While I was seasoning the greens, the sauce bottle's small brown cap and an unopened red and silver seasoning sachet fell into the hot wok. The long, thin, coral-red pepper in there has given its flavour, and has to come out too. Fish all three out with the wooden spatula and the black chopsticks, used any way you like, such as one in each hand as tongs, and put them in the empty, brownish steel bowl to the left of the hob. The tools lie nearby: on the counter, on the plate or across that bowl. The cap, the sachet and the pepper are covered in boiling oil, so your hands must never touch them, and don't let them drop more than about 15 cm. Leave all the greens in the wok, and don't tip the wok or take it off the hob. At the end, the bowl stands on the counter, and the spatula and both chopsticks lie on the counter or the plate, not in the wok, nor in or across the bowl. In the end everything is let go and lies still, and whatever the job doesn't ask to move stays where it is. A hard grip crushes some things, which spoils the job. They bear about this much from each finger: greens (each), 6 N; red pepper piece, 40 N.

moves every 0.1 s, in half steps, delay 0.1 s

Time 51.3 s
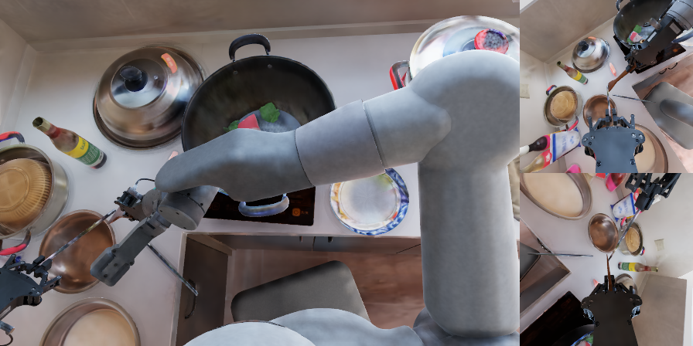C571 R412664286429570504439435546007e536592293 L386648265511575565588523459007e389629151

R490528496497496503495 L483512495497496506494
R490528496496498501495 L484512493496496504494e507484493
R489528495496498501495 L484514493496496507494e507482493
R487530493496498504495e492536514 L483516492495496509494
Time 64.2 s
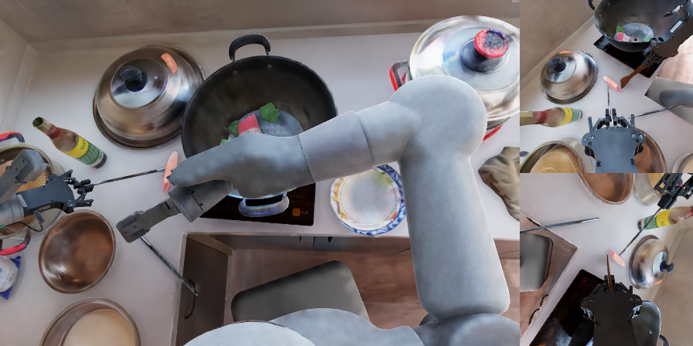C571 R429686304455586524449453572007e537614302 L384675308549573547562509422007e372616202

R490498519 L510502507
R490500516 L510500504
R492502514 L510500504
R490502513 L510500504
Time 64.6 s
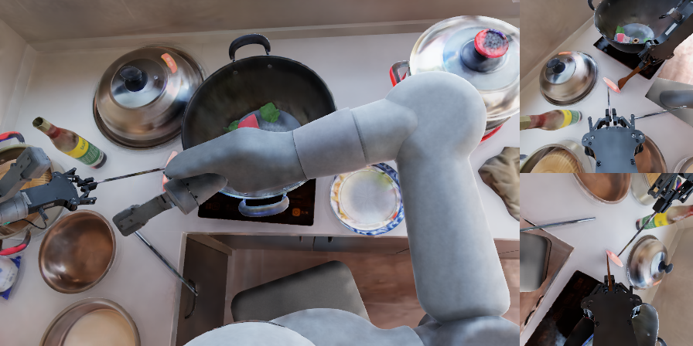C571 R427686308455586525449452572007e535611301 L385675310549573547562509422007e372616202

R492502511 L513500498
R492500511 L514500491
R495502511 L512498487
R495502511 L512500487
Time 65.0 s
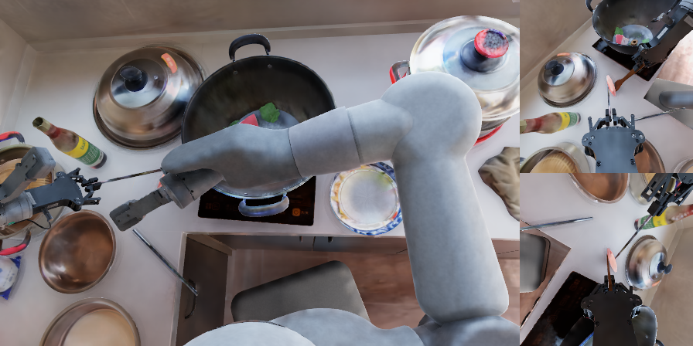C571 R426686310455586524449453572007e534611301 L388675309549573547562509422007e372616201

R493500510e493490496 L514500486
R492500511e491490495 L514502486
R495498511 L510502490
R497498509 L507504493
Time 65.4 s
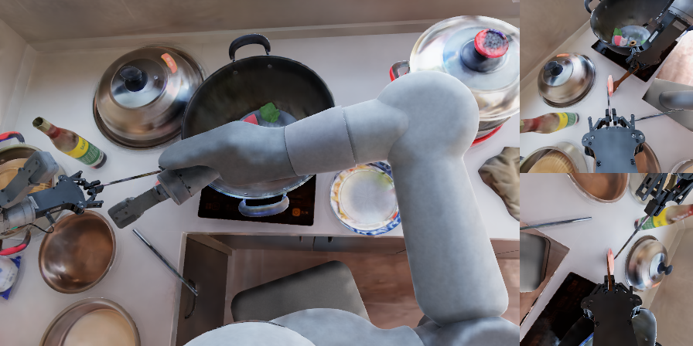C571 R425686311455586524449453572007e532610300 L390674307549573548562510422007e372617198

R499492507 L506500494
R499488507 L506494494
R499480507 L506486494
R499472504 L506480494
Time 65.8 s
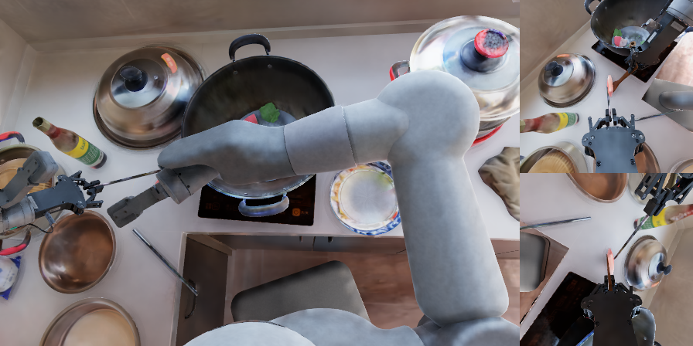C571 R425685311455586524449453572007e532609300 L390673307549573548563509423007e372616198

R497468506 L504478496
R497468506 L504476496
R499468507 L504476496
R499468507 L504476496
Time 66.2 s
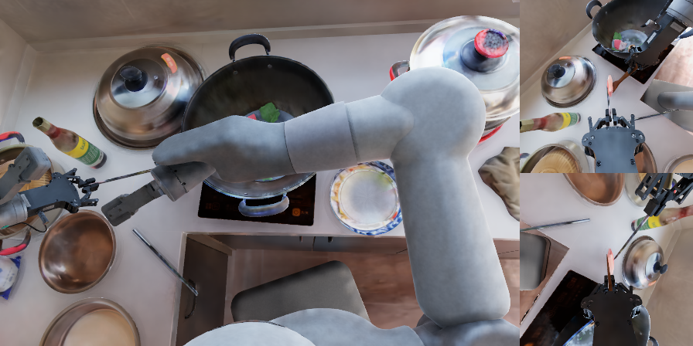C571 R425680311455586524449453572007e533606299 L390668307549573548563509423007e372616198

R499478507 L504488496
R499490507 L503498497
R500494506 L504502496
R500494506 L504502496
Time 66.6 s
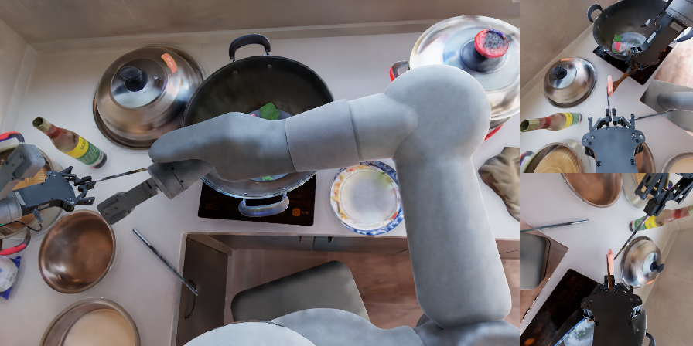C571 R425678311455586524449453572007e533605299 L390666307549573548562509422007e372615198

R499496504 L504504496
R499496504 L504504496
R499496504 L504502496
R499496504 L503502497
R499498504
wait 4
R500498497501496504495 L498500487501496501493
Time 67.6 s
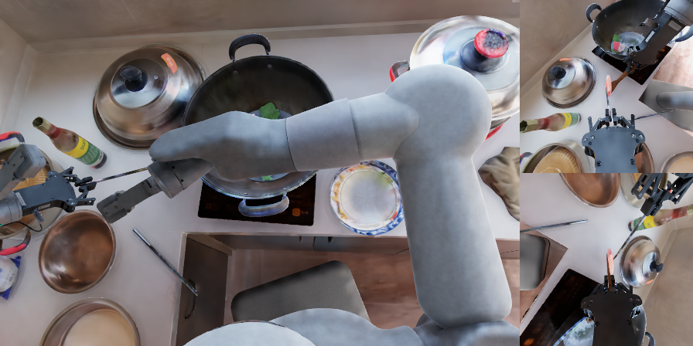C571 R425677312455586524449453572007e534605299 L390666307549573547562509422008e372616196

R500496492503490506495 L497498477506492503493
R501500490501492504495 L497496483506494500493
R501502490503492503495 L498494482506494500493
R501500487503490503495 L498492476507492501493
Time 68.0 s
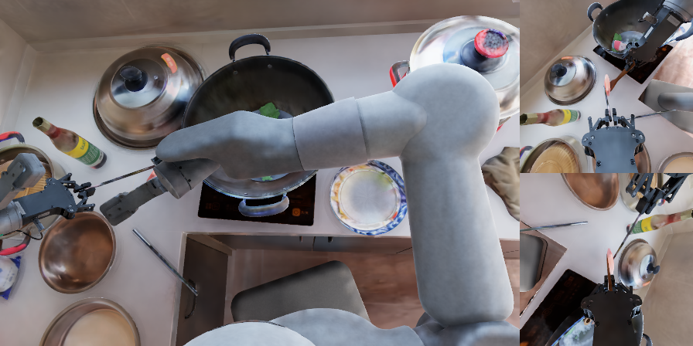C571 R424676311450583524448449568007e536605299 L390666303546573551565511425008e372619190

R501500487501490504495 L497492477508492500493
R501498490504492504495 L498490479508492500493
R500500486504490504495 L498490476509490503493
R500502489503492503495 L500492480507492501493
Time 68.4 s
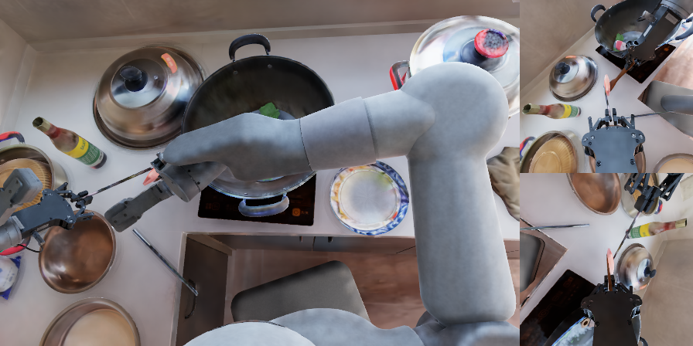C571 R424676309446581523445446564007e538605300 L390665298543571556569515429008e373624183

R500500489503492503495 L501490482507492501493
R497498486506488503495 L500488477507490504493
R497500486504490501495 L500490480506490503493
R496498487504490501495 L500488480506490503493
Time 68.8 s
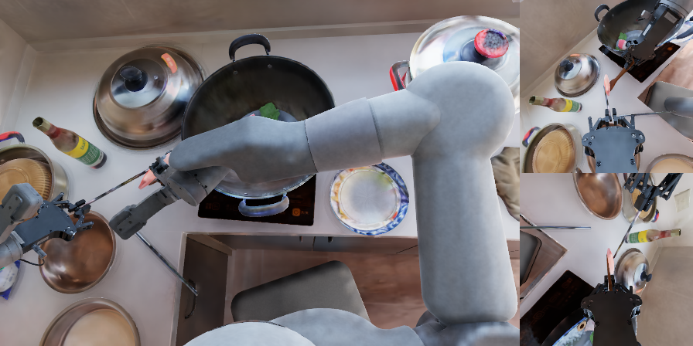C571 R423675307443579522443443558007e539605300 L390664293537570561573519434008e375631175

R494498486503490503495 L498486479506490503493
R497500489501492501495 L500488486506492503493
R496500487501492501495 L498488484504492504493
R494498483501490501495 L498486479504490504493
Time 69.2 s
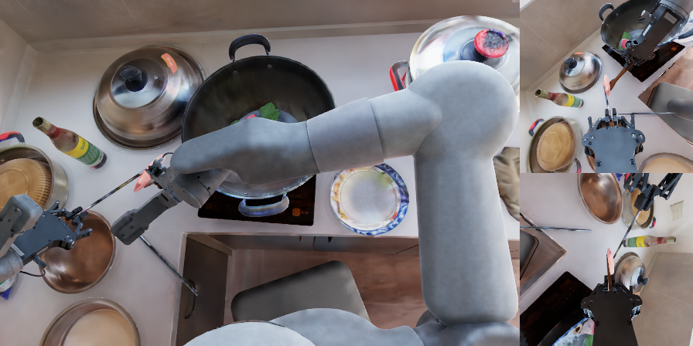C571 R422674306440577520441440554007e540604300 L390663289531569565576523439008e377636170

R495498485501492501495 L498488482504492501493
R495498485501492501495 L498488482503494503493
R491498480500488503495 L497484480501492504493
R493498485499490501495 L498486484501492504493
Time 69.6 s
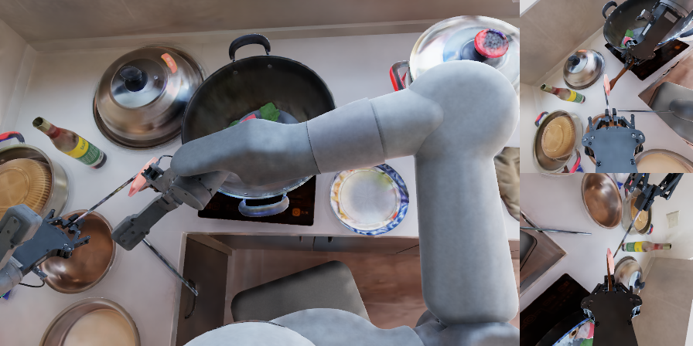C571 R420672303437575517439438549007e540604300 L389660285525570567579526444008e379640167

R491498483499492501495 L498486482501492504493
R487498479501490501495 L495484479500490506493
R488498483500492500495 L495486485501492504493
R487498482499492501495 L495484485500494506493
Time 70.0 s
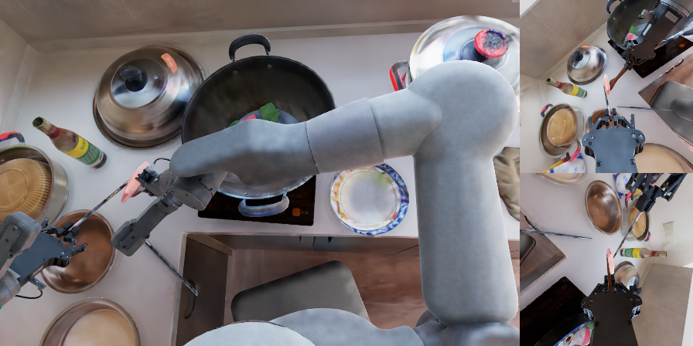C571 R418671301435574514437436545007e539604300 L389658281519571568580528448008e381643165

R483496478499490501495 L491482480497492506493
R485500478499492501495 L493486485499494504493
R484500479497492500495 L493488485499494504493e505490486
R480500475499492501495 L490488482497492506493e505486486
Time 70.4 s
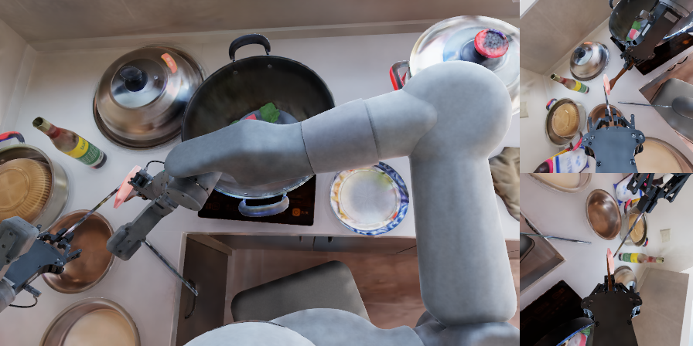C571 R414670298433573510436436542007e538604299 L387656278514573567582530451008e382643163

R484502476499494501495 L491490486499494504493
R484506476499494501495 L491492486499494504493
R480506475499492501495 L487492482497492506493
R484506479499494501495 L490494487499494504493
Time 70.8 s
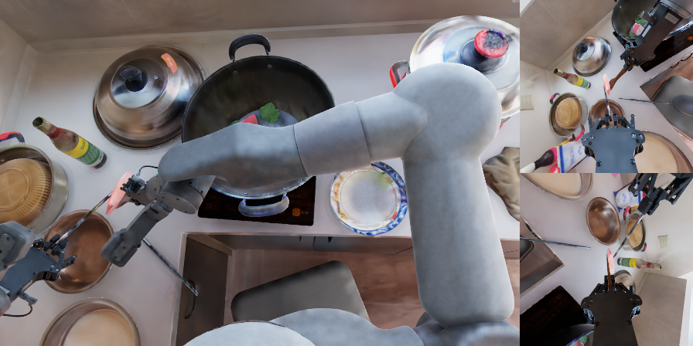C571 R411670295431572508436434539007e535605299 L385654274508575566582532454008e383641161

R485510480499496501495 L488498489501496504493
R481514476499494504495 L487500485500494506493e512488479
R485512478500494503495 L490500487499494504493e511484477
R488518478499496501495 L491506486497496506493
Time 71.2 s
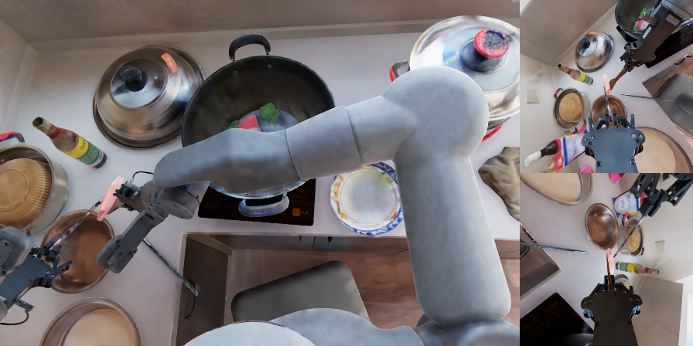C571 R407671293429570506437432537007e533607299 L384654272503576565583535456008e384641159

R485520475499496504495e490528504 L490508485499496507493
R490520479497496503495e493528507 L493506487
R492520476494496503495 L494506486499498504493
R490522473494494506495 L491506483497498506493e512484479
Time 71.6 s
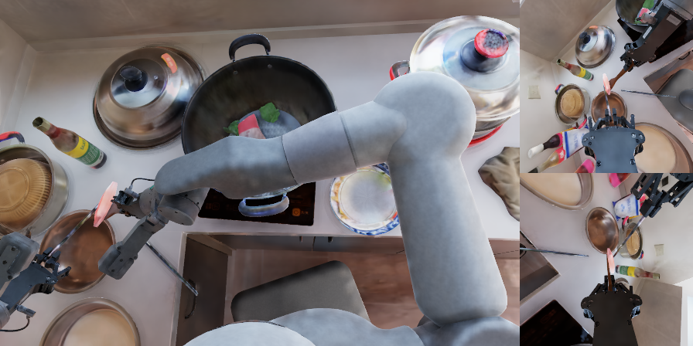C571 R405673290426567505438430537007e531611300 L382656269499577564582538457008e386640156

R491522475496496504495 L493506487e512480479
R492524473496496504495 L493508487497498503493
R492522473494494506495 L491508486497498506493
R494520475493494504495 L493506485
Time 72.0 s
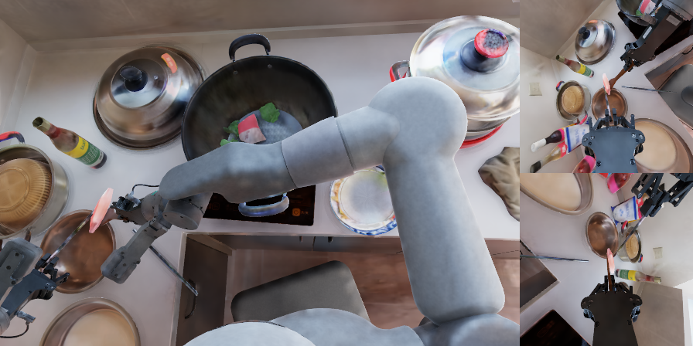C571 R403676287423564502441428537007e531615301 L381658266495578562581540457008e388637153

R494520477494496503495 L493504487497498503493
R493518482496496504495 L490504487e512484484
R493518482494496503495 L491504489499498504493e514480483
R494518480494496503495 L490506487
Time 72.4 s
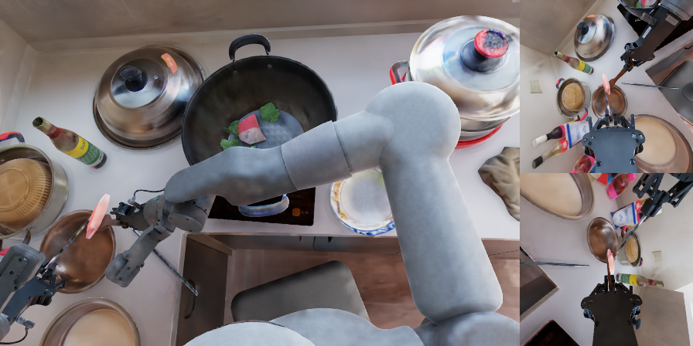C571 R401679285421561498443427538007e531619301 L380659263493579561580540457008e389636151

R494516480494496503495e500530503 L493502490499500501493
R497518480493496502495e500530503 L491500492499498501493
R497516480493496502495 L491500492
R498514482496496501495 L493500493499498501493e507484490
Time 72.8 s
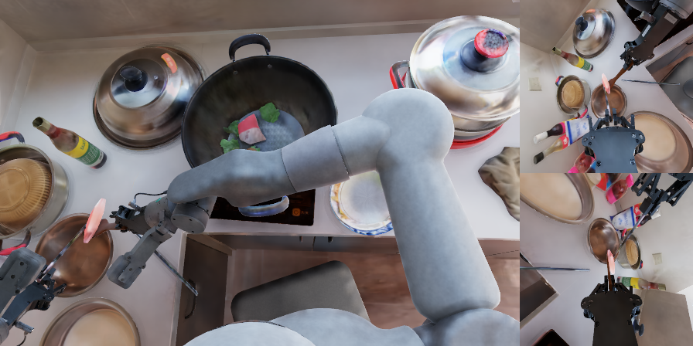C571 R399680284419558496445426538007e530623302 L378659262492580560580541456008e391634149

R500514483494496500495 L493500493e507482490
R500514483494496500495 L493502493499500501493
R500516483 L491498495
R501514484 L493498496
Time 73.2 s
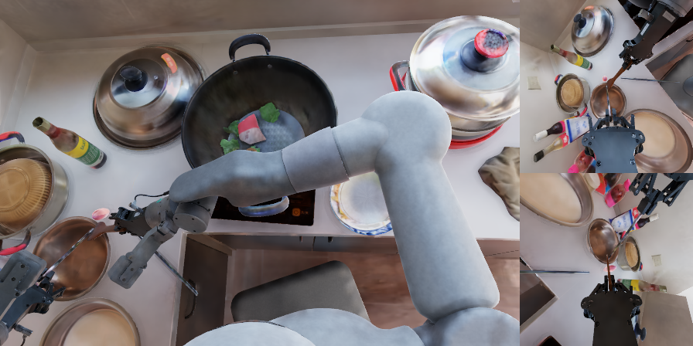C571 R399681283417556494446425539007e530625302 L378660260491581559580541455007e392633148

R501514484496498499495 L494498497500498503494
R501516484e501520501 L494498497
R501516484496496499495 L494498497e506486494
R503516486494496500495 L494498497e507484493
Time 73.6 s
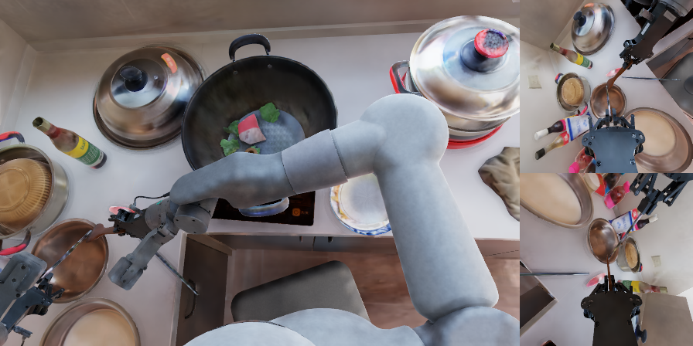C571 R398682282417555493447425539007e530626302 L377660260490581558579542455007e392632148

R503514486 L493498496499498501494
R503514486 L493498496
R503514486496498499495 L493498496
R501514484 L493498496
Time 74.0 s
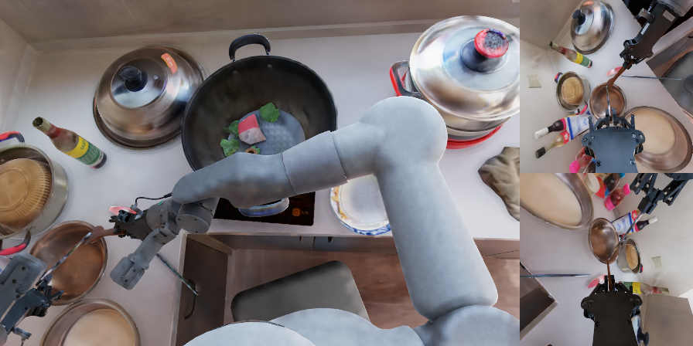C571 R398682281416554492448425540007e530628302 L377660259490581557579542455007e393630147

R501514484 L493498496
R501514484496496499495 L494498497499498501494
R501514484496496499495 L493500496
R503514486 L496498499
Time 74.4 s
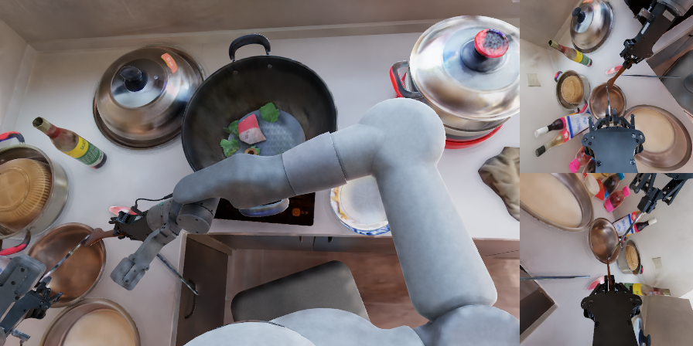C571 R397683281416553490448425541007e530629302 L376660258489582557579541455007e393630146

R503512489e500516500 L496498499
R504510487e500514500 L497498500
R504510487 L497498500
R505510489 L497496500
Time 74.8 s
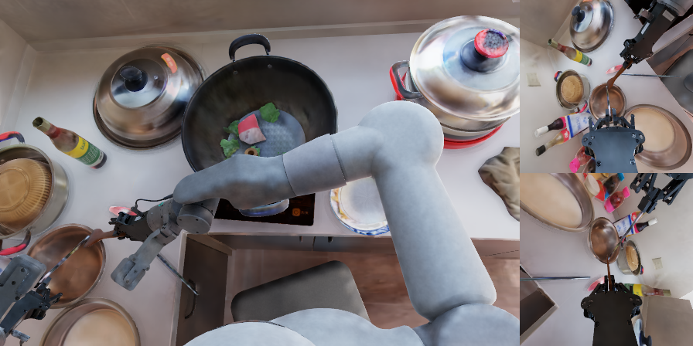C571 R397684280416553490448425541007e530631302 L376661258489582556579541455007e393630146

R504508490 L496496501
R503506491 L496496501
R501504493 L496496501e503492497
R500502494 L496498501
